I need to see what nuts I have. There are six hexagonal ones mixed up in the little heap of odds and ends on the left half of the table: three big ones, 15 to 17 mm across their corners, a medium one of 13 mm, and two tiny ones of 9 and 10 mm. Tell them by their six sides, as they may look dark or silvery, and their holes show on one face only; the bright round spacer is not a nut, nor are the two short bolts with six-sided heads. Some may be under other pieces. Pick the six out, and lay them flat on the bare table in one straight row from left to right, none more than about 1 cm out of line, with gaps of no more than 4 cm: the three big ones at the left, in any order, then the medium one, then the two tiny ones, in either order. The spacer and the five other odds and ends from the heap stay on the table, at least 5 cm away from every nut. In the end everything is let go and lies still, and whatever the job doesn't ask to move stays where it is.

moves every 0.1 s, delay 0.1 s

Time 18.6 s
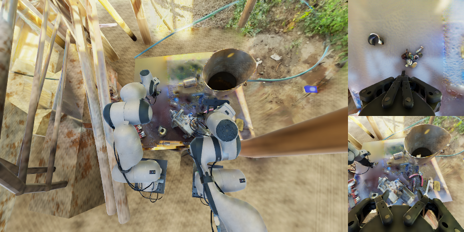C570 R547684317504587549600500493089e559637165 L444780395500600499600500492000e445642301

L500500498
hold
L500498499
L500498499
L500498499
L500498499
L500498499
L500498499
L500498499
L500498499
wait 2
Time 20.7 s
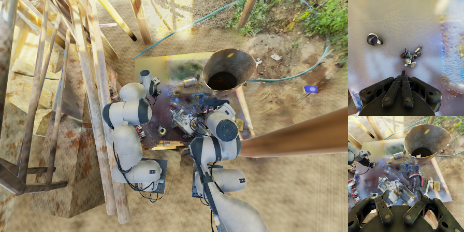C570 R547684317504587549600500493089e559637165 L445780395501600500600499491000e445641301

L510503521
L511506521
L511508522
L511509522
L511509523
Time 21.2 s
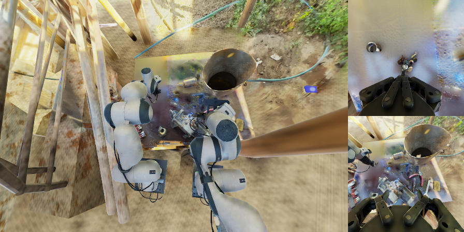C570 R547684317504587549600500493089e559637165 L447778400501600501599499490000e446643302

L511508523
L511508523
L511508523
L511508522
L509508523498498501514
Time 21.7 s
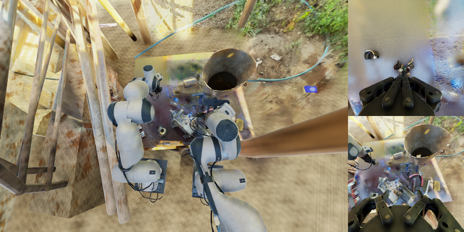C570 R547684317504587549600500493089e559637165 L450778406501600501599499490000e447647305

L507508523498498501507
L505509524498498501511
L504509525
L503509525498498501512
L503509525499498501507
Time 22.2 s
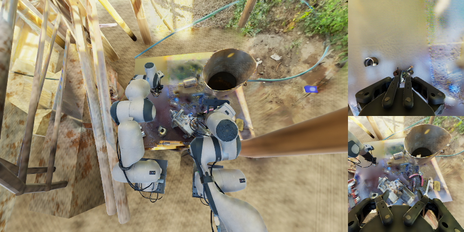C570 R547684317504587549600500493089e559637165 L452778412501600501599499490016e447651308

L503510525499498501513
L503511524498498501507
L503511524498498501513
L503511524498498501507
L503511516498498501505
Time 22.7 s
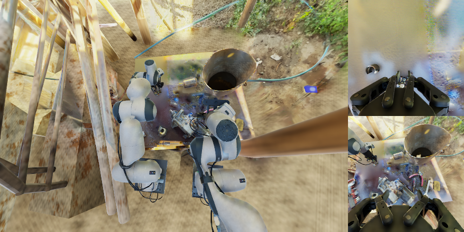C570 R547684317504587549600500493089e559637165 L452778418501600501599499490036e447656310

L502510507
L501509499
L500508494
L499507490
L499506487
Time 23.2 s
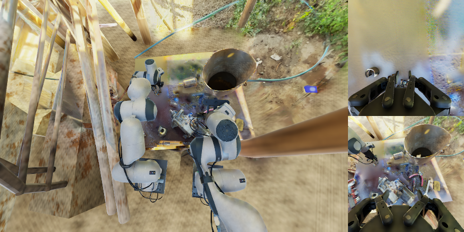C570 R547684317504587549600500493089e559637165 L452779419501600500599499490035e447658311

L498504485
L497502484
L496501483
L496501483
L496501483500498501508
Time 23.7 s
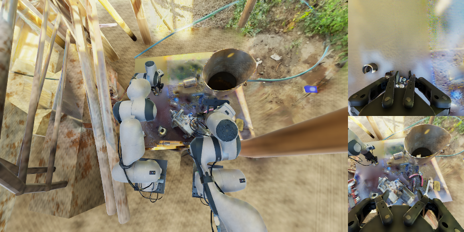C570 R547684317504587549600500493089e559637165 L452780415501600499600499490035e447656310

L497501482500498501508
L497501482500498501510
L497501482
L497501482500498501508
L496501483
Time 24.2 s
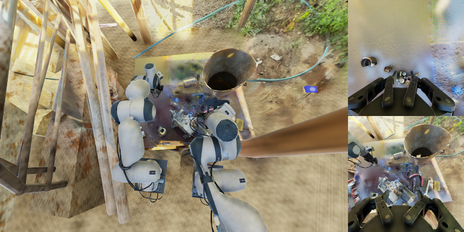C570 R547684317504587549600500493089e559637165 L451781409501600499600499490048e447651308

L496501483500498501507
L496501483
L496501483501498501508
L496501483
L497494487
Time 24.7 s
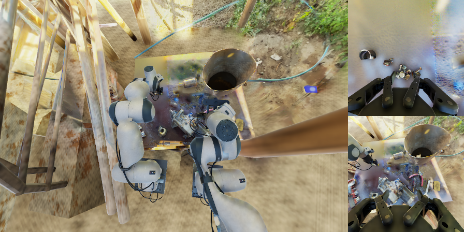C570 R547684317504587549600500493089e559637165 L450781404501600499600499490058e447648306

L497488492
L498480496
L498476498
L497477492
L496479486
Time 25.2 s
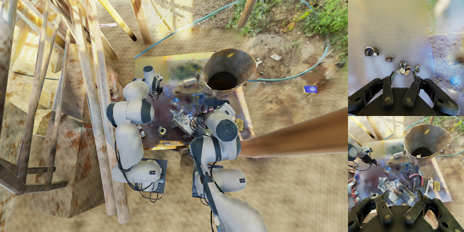C570 R547684317504587549600500493089e559637165 L450776403501600501600499490060e447644303

L496485479
L495490477497499501500
L495494478497499501500
L496496481
L496497484
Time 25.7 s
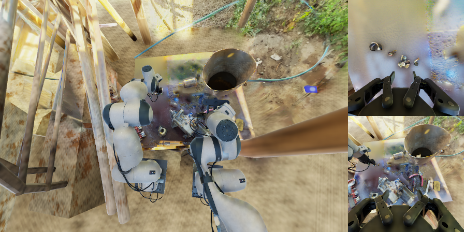C570 R547684317504587549600500493089e559637165 L450771398501600501600499491060e447638299

L496498486
L496498488
L495499489
L496499492
L496499495
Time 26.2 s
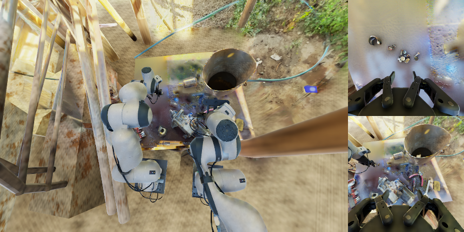C570 R547684317504587549600500493089e559637165 L449771393501600499600499491060e447636297

L497499498
L497500500
L497500501
L497500501
L497500501
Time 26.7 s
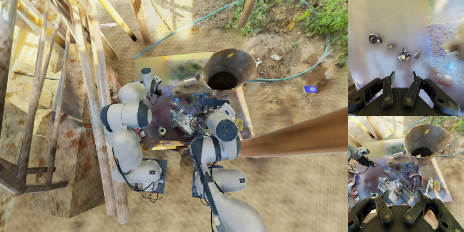C570 R547684317504587549600500493089e559637165 L449771392500600499600499491060e447635296

hold
hold
hold
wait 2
L509500505500492500500
L516500509500484500500
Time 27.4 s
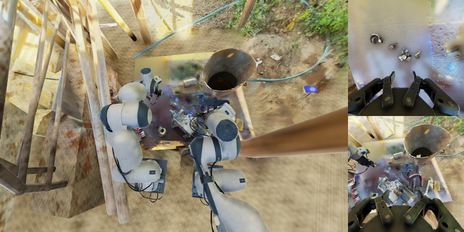C570 R547684317504587549600500493089e559637165 L448771392500600499600500492060e447635296

L528502517500479500472
L537503524500478500473
L534505525500482499476
L531512524499480498485
L526518522498478498495
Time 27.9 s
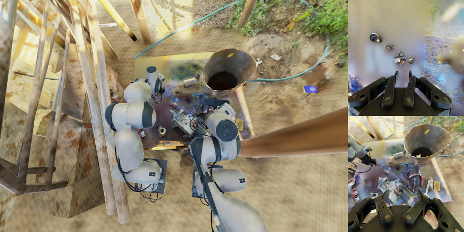C570 R547684317504587549600500493089e559637165 L458769396498600502599501513035e451636297

L518518518497482498500
L512519514497480498500
L507519510497478498500
L505517508497482498500
L504516507497488498500
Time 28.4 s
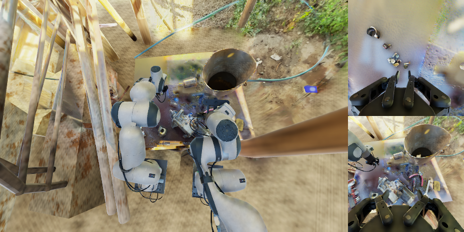C570 R547684317504587549600500493089e559637165 L462773399498600502594501535032e455640300

L505512507498494497500
L505510507498496497500
L505508507498497497500
L505507507498497497500
L506507507498497498500
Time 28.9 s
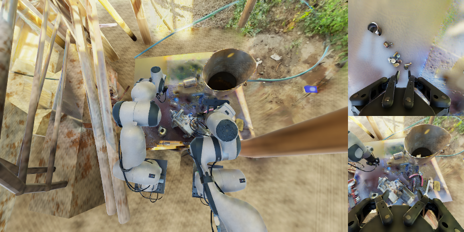C570 R547684317504587549600500493089e559637165 L462775399498600501591501540032e456642301

L506507507498497498500
L505509506498498498500
L503510506
L502509504
L501508502
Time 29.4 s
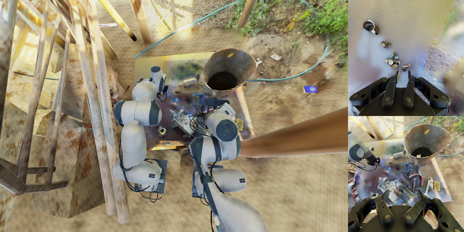C570 R547684317504587549600500493089e559637165 L463778401500600500590500543032e456644303

L501507501
L501506501
L501504501
L501503501
L500501503
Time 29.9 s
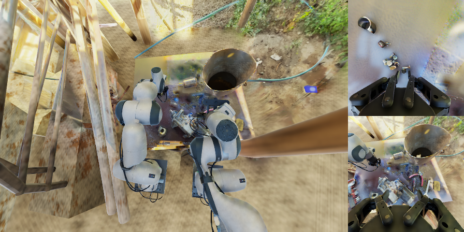C570 R547684317504587549600500493089e559637165 L463781401500600499590501543032e456646304

L499500505
L499500504
L499500503
L499500502
hold
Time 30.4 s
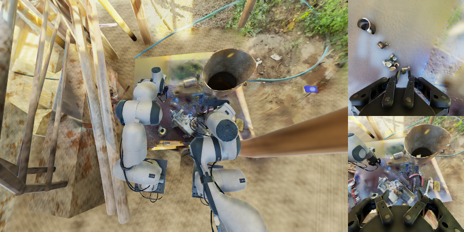C570 R547684317504587549600500493089e559637165 L463781402500600499590501543032e456647304

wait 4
L499501500500501500467
L500501500500501500467
L500501500500501500471
L500502499500501500480
L500502499500501500485
